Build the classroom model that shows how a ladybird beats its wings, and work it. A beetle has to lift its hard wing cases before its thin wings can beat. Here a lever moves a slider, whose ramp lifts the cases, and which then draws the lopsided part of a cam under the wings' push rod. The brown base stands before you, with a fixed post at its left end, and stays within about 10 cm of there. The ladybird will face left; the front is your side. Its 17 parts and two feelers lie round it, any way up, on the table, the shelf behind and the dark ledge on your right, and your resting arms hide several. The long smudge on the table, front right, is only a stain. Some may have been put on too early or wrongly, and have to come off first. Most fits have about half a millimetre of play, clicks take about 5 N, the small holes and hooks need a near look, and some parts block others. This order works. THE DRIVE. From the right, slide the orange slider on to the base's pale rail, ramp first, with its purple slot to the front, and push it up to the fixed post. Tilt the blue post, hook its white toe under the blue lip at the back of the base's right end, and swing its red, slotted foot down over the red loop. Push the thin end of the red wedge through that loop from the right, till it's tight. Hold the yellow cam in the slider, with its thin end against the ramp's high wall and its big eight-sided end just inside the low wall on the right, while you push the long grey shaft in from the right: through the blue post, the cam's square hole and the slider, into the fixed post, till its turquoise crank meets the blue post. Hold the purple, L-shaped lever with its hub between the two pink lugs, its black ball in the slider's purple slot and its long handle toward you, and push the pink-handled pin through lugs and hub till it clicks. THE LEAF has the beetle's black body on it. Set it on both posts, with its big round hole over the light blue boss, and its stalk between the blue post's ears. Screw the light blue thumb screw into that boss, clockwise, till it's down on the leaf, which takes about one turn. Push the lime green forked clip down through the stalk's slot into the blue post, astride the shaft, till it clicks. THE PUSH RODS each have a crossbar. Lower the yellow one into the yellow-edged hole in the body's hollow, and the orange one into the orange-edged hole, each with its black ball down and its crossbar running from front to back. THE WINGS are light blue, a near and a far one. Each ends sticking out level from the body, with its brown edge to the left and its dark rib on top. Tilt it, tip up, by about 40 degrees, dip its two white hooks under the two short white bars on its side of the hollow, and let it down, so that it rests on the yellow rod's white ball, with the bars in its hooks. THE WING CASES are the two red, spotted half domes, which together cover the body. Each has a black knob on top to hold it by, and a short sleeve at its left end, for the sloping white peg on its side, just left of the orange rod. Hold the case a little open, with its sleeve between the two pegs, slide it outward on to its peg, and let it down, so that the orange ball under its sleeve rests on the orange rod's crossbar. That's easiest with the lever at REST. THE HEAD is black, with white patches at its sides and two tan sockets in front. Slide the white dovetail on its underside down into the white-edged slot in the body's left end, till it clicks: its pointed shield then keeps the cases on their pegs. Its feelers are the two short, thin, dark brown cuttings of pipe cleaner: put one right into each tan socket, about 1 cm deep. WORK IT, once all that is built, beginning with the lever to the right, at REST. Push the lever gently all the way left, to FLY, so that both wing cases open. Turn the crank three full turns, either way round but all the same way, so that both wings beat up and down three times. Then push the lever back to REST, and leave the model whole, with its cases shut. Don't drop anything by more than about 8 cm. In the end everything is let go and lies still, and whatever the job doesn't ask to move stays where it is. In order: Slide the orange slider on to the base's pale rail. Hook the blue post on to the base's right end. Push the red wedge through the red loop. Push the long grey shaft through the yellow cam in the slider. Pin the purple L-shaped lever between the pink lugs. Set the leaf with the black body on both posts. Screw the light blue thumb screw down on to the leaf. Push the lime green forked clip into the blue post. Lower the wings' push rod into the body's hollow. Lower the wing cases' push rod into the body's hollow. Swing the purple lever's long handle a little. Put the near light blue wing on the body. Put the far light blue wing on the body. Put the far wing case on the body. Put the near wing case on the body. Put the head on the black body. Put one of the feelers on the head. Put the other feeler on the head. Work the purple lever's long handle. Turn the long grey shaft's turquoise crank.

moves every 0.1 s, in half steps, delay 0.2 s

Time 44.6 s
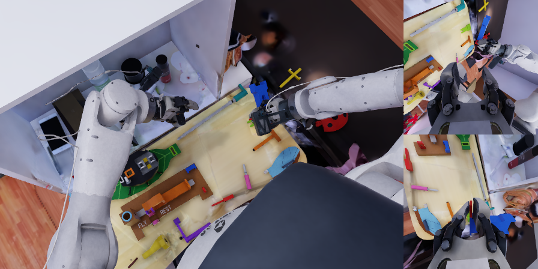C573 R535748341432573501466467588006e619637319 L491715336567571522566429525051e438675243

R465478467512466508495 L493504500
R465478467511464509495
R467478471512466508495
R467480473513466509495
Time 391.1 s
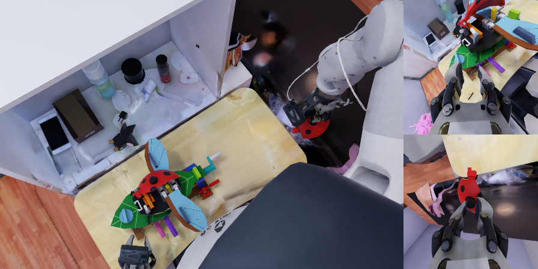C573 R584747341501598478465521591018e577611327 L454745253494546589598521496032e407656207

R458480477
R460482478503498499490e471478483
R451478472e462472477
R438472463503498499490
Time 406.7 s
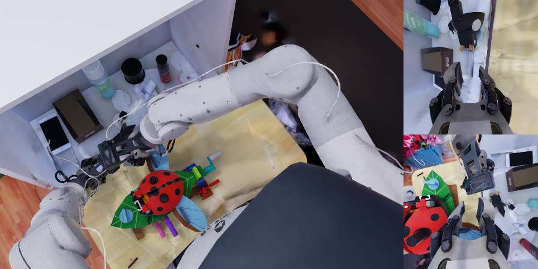C573 R439740305442577473457500590027e542648329 L414774313519568571557551436037e429661244

L453504469
L482504491
L525504519
L549500535
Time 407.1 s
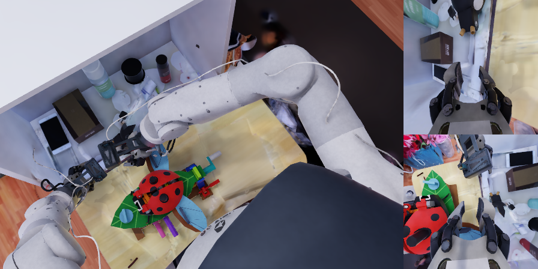C573 R439740305442577473457500590027e542648329 L406775307519568571557552436037e426663241

L541498532
L530498523
L524498518
L514498514
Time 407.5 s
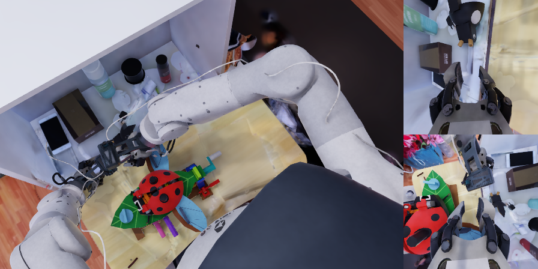C573 R439740305442577473457500590027e542648329 L414776313519568571557551436037e429662244

L511496512
L509496511
L509498511
L509498508
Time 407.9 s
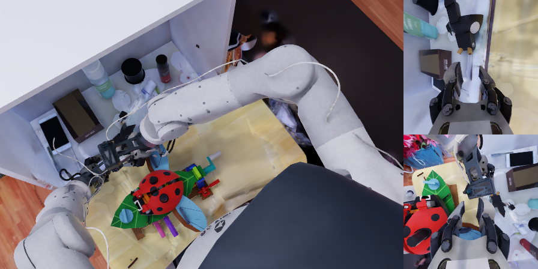C573 R439740305442577473457500590027e542648329 L418776315519568571557551435037e431662246

L507498507
L502498504
L498498503
L494498501
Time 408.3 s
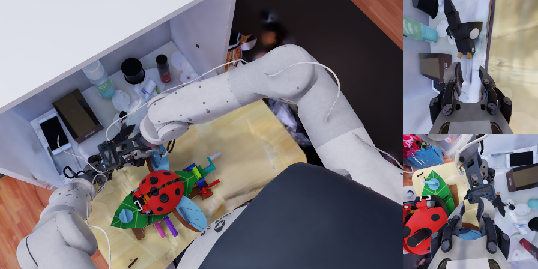C573 R439740305442577473457500590027e542648329 L420776317519568571557551435037e432662246

L494498501
L494498501
L496498499
L496498499
L496498499
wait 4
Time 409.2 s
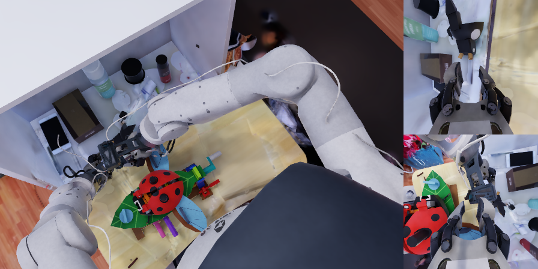C573 R439740305442577473457500590027e542648329 L420776317518568571557552436037e431661246

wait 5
R502500501 L483500489
R502500501501500498500 L468500476
L450502464
L444504458499502502500
L456504468
L461504472
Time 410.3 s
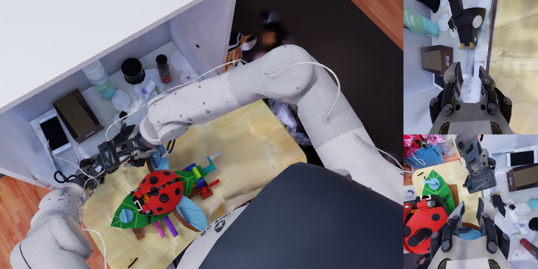C573 R440740305442577472457500590027e542648329 L412775313519568571556552436037e429662244

L461504469
L491504492
L534504521
L559502537
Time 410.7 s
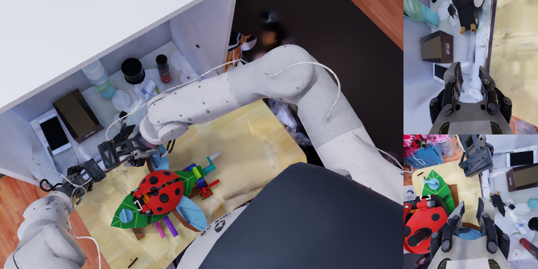C573 R440740305442577473457500590027e542648329 L404775307518568571556552435037e426664240

L549498535
L540500527
L532498524
L523500516
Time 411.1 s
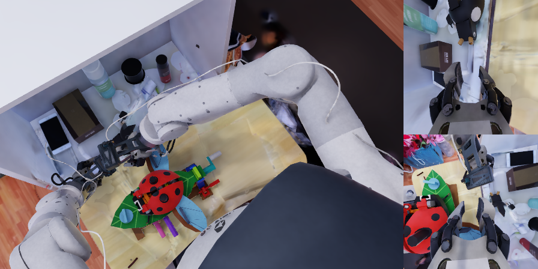C573 R440740305442577473457500590027e542648329 L412776312518568571556552435037e429662244

L520498513
L518500512
L520500513
L517500511
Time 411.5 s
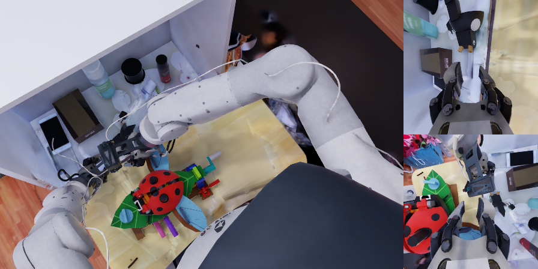C573 R440740305442577473457500590027e542648329 L416776315518568571556552435037e430662245

L517500511
L516498513
L511498509
L507498504
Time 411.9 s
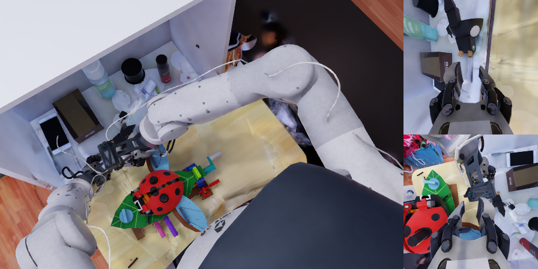C573 R440740305442577473457500590027e542648329 L419776317518568571556552435037e431661246

L505500503
L505500503
L505500503
L503500502
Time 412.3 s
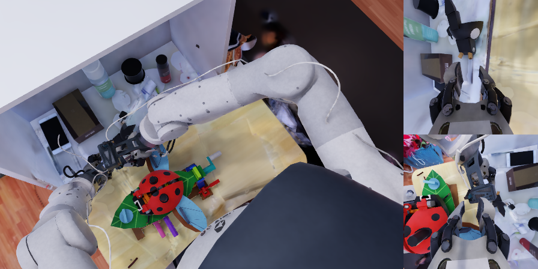C573 R440740305442577473457500590027e542648329 L420776317518568571556552435037e432661247

hold
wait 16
Le479500481
Le457504459
L499496504e452510446
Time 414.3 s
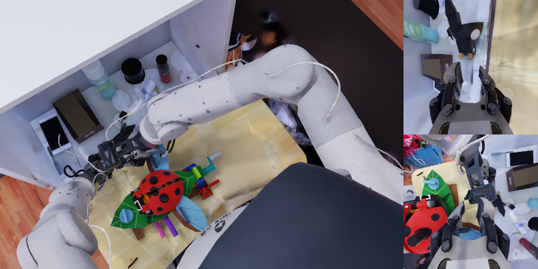C573 R440740305443577473457500590027e542648329 L420776317519569570555552435037e431661246

L496494507e455516441
L493492507e458524433
L490492508e465530431
R497496498 L490490508e476528443
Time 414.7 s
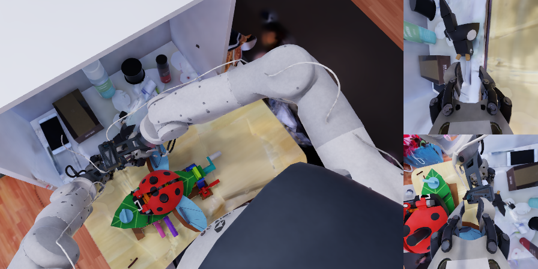C573 R440741305443578473457500590027e542648329 L421777317520569569554551433037e424664237

R497496498 L487490508
R497496498 L486490507
R497498498 L484490506
R498498496 L484490506
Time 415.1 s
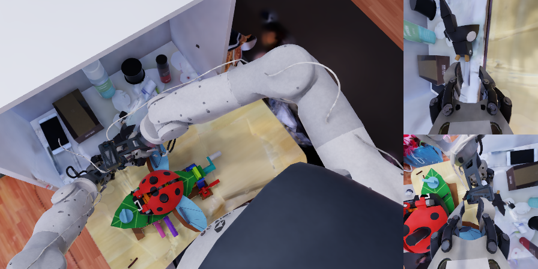C573 R440741305443578473457499590027e542648329 L422777317520569570556551435037e420668229

R496498495 L484490506
R496498495 L482490505
R498498496 L482490505
R498498496 L484490506
R498498496 L484490506
R498498496 L482490505
R498498496 L482490505
R498498496 L484490506
R498498496 L484490506
R498498496 L482490505
R498498496 L482490505
R498498496 L484490506
R498498496 L484490506
R498498496 L482490505
R498498496 L482490505
R498498496 L484490506
R498498496 L484490506
R498498496 L482490505
R498498496 L482490505
R498498496 L484490506
R498498496 L484490506
R498498496 L482490505
R498498496 L482490505
R498498496 L484490506
R498498496 L484490506
R498498496 L482490505
R498498496 L482490505
R498498496 L484490506e501480517
R498498496 L484490506e510468543
R498498496 L481490504499504509500e513468542
R499500494 L482490502499504509500
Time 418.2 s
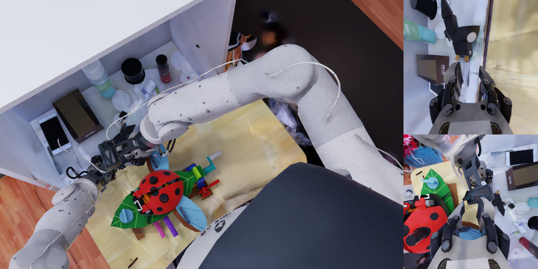C573 R440740306443577474457499590027e542648329 L422777317520568571559550436037e421667231

R499500494 L484492502500502507500
R499500494 L488492504
R501500496 L491492506
L494494506
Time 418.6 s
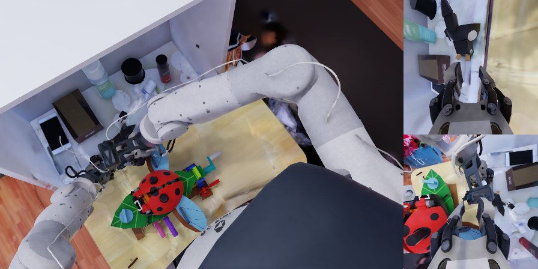C573 R440740305442577473457499590027e542648329 L421776317519569570556551435037e423664236

L495494504
L496496502
hold
hold
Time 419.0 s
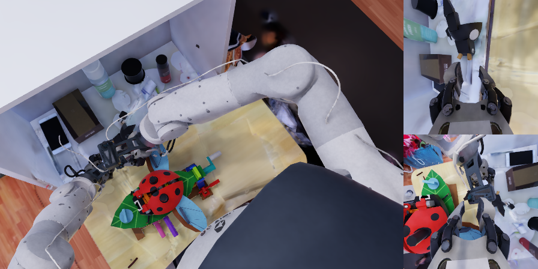C573 R440740305442577473457499590027e542648329 L420776317519569570556551435037e422664236

hold
L493500510502500501500
L488498518502500504500
L495506518
L503514514
L508520513
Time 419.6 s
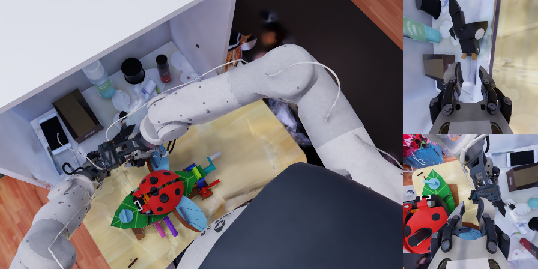C573 R440740305443577473457500590027e542648329 L418775320517568571555554436037e424665236

L508520513
L508518513
L506516509
L501514506
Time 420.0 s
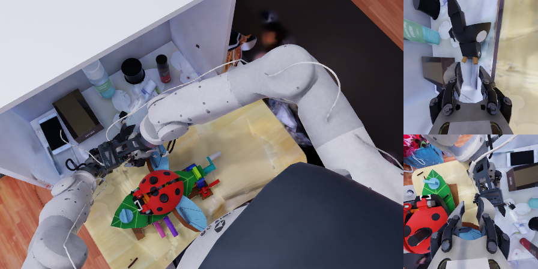C573 R440740305443577473457500590027e542648329 L419778323517568571554554435037e427669238

L502516504
L502516504
L504516505
L502510501
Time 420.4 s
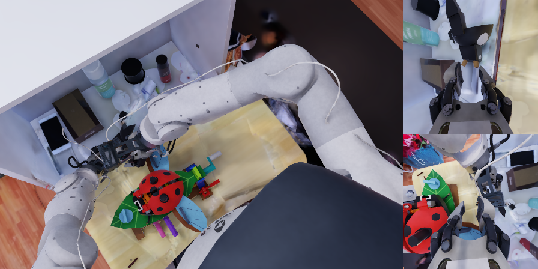C573 R440740305442577473457500590027e542648329 L420780326517568571554554435037e431673238

L499506497
L498504496498498499463
L498504496498498499463
L499506494499498502476
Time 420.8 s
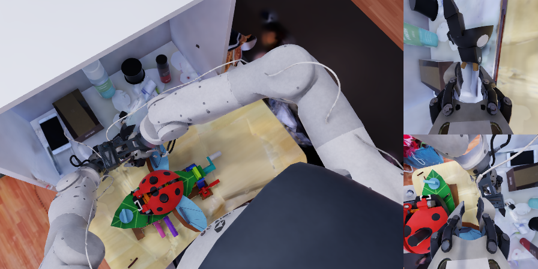C573 R440740305442577473457500590027e542648329 L420781327517568571555554436031e433676238

L499506494499500502489
L499506494498500499489
L498504496498500499489
L501504496
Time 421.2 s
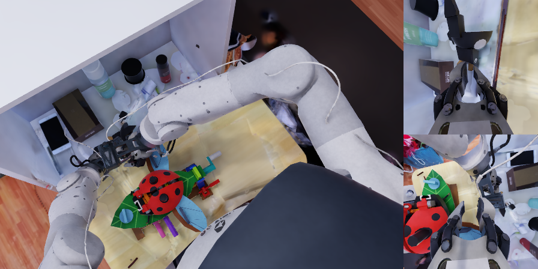C573 R440740305442577473457500590027e542648329 L420781327517568571555554436012e433675238

L502504497
L501504498
L501504498
L502504497
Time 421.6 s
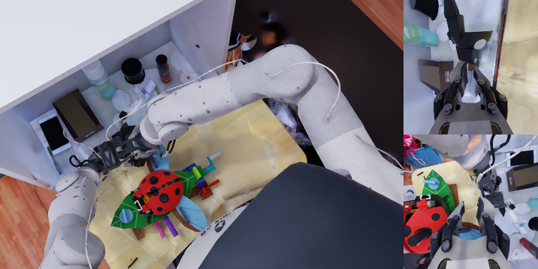C573 R440740305442577473457500590027e542648329 L420781327517568571555553436012e433676238

L502504497
L502504497
L502504497
L502504497
L502504497
L502504497
L502504497
L502502497
L502486497
L502486497
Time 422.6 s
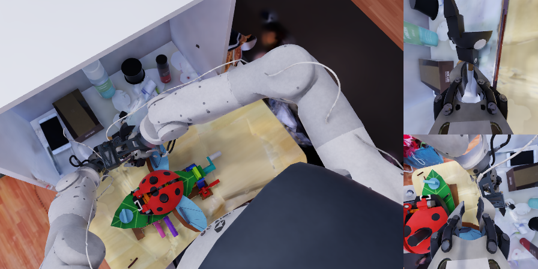C573 R440740305442577473457500590027e542648329 L420781327517568571555553436012e433675238

L499490502
L497492508
L497492505
L499494504
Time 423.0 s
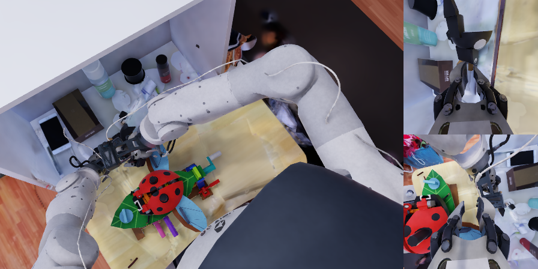C573 R440740305442577473457500590027e542648329 L421780325517569570555552435012e431673238

L498494506
L497494505
L499496504
L501498503
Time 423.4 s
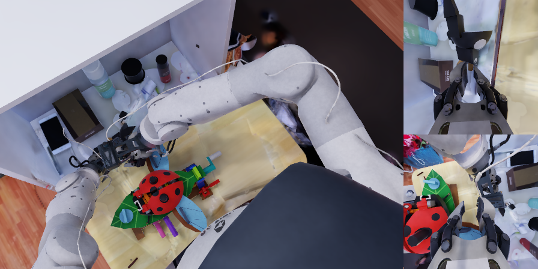C573 R440740305442577473457500590027e542648329 L420780326517569571555553435012e431673238

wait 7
Le487510477
Le483518464
L494494506503492495490
L493494503501494498490
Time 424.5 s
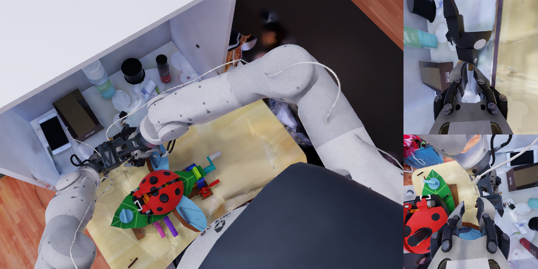C573 R440740305442577473457500590027e542648329 L421780326518569570552553433012e430673237

L491504492
L491506492
L491502496
L493502496
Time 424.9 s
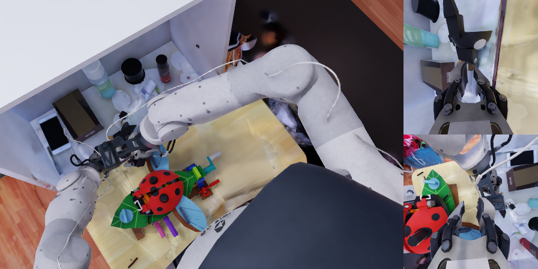C573 R440740305442577473457500590027e542648329 L421779327517568571554553435012e429674235

L495502497
hold
hold
hold
